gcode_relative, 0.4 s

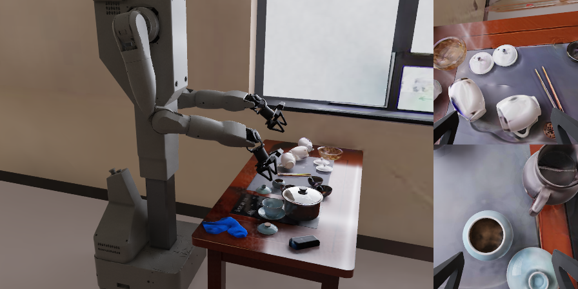R 603 -5 72, 54 -6 -84, -12 -99 0, 85. L 603 285 231, 78 7 -62, -2 -99 -15, 89. Base. Camera 882 -1813 892, -28 90 -34, 95 30 0

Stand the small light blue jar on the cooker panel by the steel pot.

T1 G91 G1 X0.4 Y23.7 Z-2.8 A0.0 B-0.1 C-2.7 S89.9
